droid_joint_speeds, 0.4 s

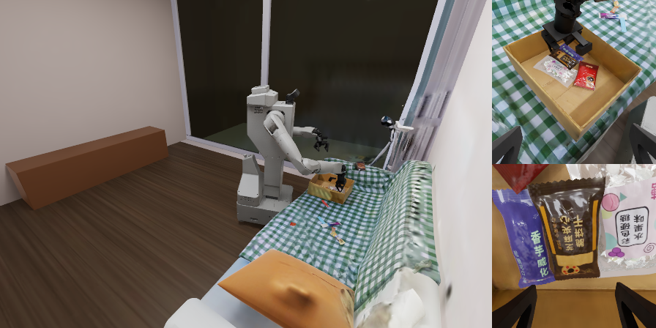R joints -48 -30 76 77 50 20 67, 610 -82 83, 16 0 -99, 32 95 5, 67. L joints -15 49 0 -125 26 38 47, 427 193 323, 34 -75 -57, -88 -46 9, 89. Torso joints -545. Base. Camera 314 -1975 1154, -26 86 -43, 96 29 0

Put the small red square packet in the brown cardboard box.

[-0.08, -0.24, -0.11, 0.45, -0.17, -0.04, 0.27, 0.11, 0.00, 0.00, 0.00, 0.00, 0.00, 0.00, 0.00, 0.01, 0.000, 0.000, 0.000, 0.000]
